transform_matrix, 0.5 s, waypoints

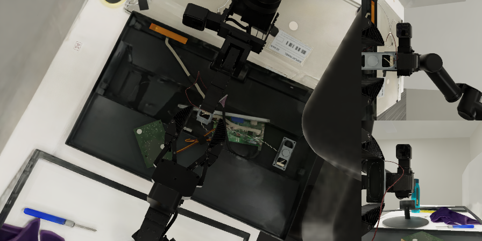R 206 -42 156, 0 99 11, 2 11 -99, 70. L 204 -34 156, 0 -99 -10, -100 0 0, 53. Camera 178 127 980, 8 -16 -98, -91 -42 0
right matrix: 1.000 0.017 0.004 0.206 -0.006 0.110 0.994 -0.042 0.017 -0.994 0.110 0.156; gripper: 0.070
left matrix: 0.004 -1.000 0.000 0.204 -0.104 0.000 -0.995 -0.034 0.995 0.004 -0.104 0.156; gripper: 0.053

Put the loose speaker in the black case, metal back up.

right matrix: 1.000 0.017 0.004 0.205 -0.006 0.110 0.994 -0.042 0.016 -0.994 0.110 0.156; gripper: 0.029
left matrix: 0.004 -1.000 -0.001 0.205 -0.105 0.000 -0.995 -0.037 0.995 0.004 -0.105 0.155; gripper: 0.000
